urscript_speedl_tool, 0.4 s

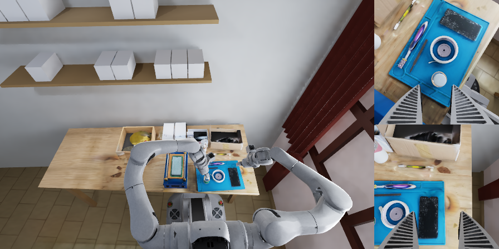R 383 1116 571, -2 94 34, 100 0 6, 82. L 113 1151 527, 20 97 11, 52 -1 -86, 57. Camera 1306, -1 76 64, 100 1 0

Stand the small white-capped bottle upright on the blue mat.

speedl(in_tool([0.000, 0.000, 0.000, 0.00, 0.00, 0.00]), a=5) # right
rq_move(77) # right
speedl(in_tool([-0.029, -0.036, -0.078, 0.00, 0.00, 0.00]), a=5) # left
rq_move(133) # left
